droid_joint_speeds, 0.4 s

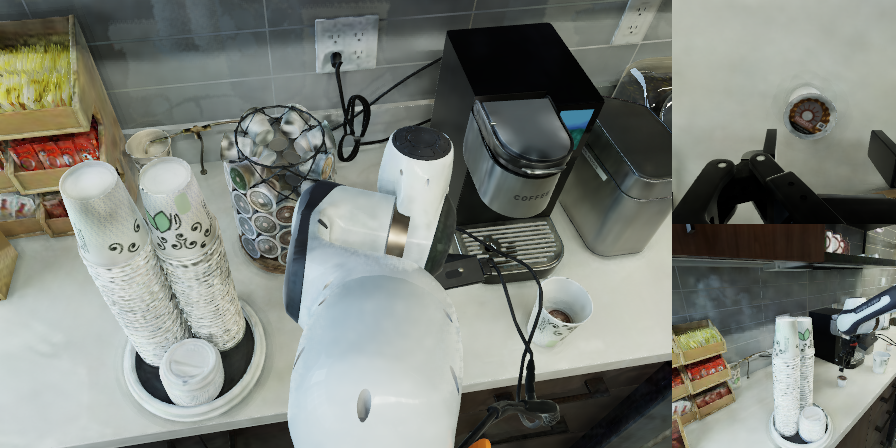R joints 2 14 -14 -110 6 128 -28, 613 -117 109, 6 1 -100, -21 98 0, 69. Camera 141 -7 865, 63 -3 -78, -4 -100 0

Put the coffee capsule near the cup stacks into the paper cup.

[-0.01, 0.12, 0.02, -0.02, 0.05, 0.14, -0.03, 0.22]
